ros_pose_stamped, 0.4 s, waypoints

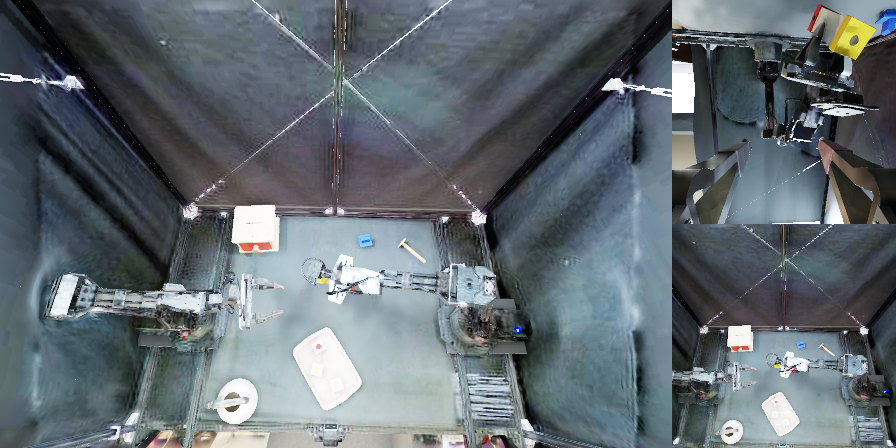R 126 -16 90, 21 12 -97, -95 26 -17, 43. L 27 158 236, 8 -99 -8, 100 9 -4, 61. Camera -175 8 1144, 44 -1 -90, 1 -100 2
right_pose: {position: {x: 0.1255, y: -0.0156, z: 0.0901}, orientation: {x: -0.607, y: 0.785, z: -0.017, w: 0.119}}
right_gripper: {position: 0.0426}
left_pose: {position: {x: 0.0266, y: 0.1585, z: 0.2355}, orientation: {x: 0.487, y: 0.551, z: -0.470, w: 0.489}}
left_gripper: {position: 0.0606}

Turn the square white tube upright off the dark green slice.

right_pose: {position: {x: 0.1126, y: -0.0295, z: 0.0692}, orientation: {x: -0.607, y: 0.790, z: -0.078, w: -0.032}}
right_gripper: {position: 0.0000}
left_pose: {position: {x: 0.0266, y: 0.1585, z: 0.2357}, orientation: {x: 0.487, y: 0.551, z: -0.470, w: 0.489}}
